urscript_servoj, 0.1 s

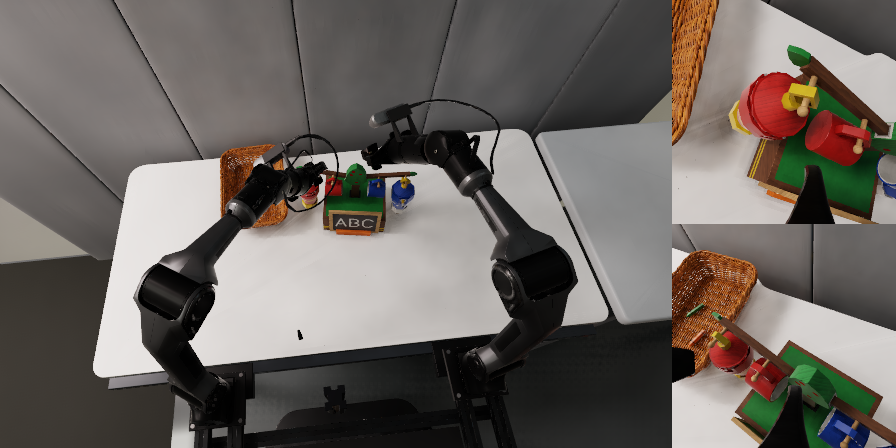R joints 15 99 -90 19 43 -18, 459 -113 308, 60 41 -68, 45 -88 -13, 66. L joints -31 102 -86 8 37 -57, 435 53 238, 56 -30 -78, 22 -85 48, 45. Camera -80 21 982, 47 -3 -88, -9 -100 -1
servoj([0.2599, 1.7358, -1.5637, 0.3265, 0.7514, -0.3163]) # right
rq_move(88) # right
servoj([-0.5340, 1.7735, -1.5084, 0.1439, 0.6443, -0.9935]) # left
rq_move(140) # left

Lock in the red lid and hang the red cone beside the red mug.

halt
